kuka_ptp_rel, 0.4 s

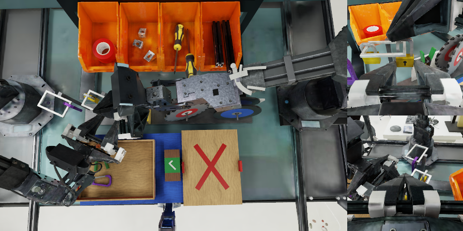R joints 5 19 4 5 -2 -5, -57 154 225, -8 93 -36, 100 9 0, 0. L joints -47 17 32 67 96 -143, -64 148 159, 89 -42 -18, -42 -91 0, 31. Camera -147 -6 682, 16 -2 -99, -2 -100 2

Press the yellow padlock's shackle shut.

R: PTP_REL {A1 0.11, A2 0.05, A3 0.09, A4 0.71, A5 -0.18, A6 -0.68}
L: PTP_REL {A1 0.00, A2 0.00, A3 0.00, A4 0.00, A5 0.06, A6 0.05}
L: GRIP(0.0)
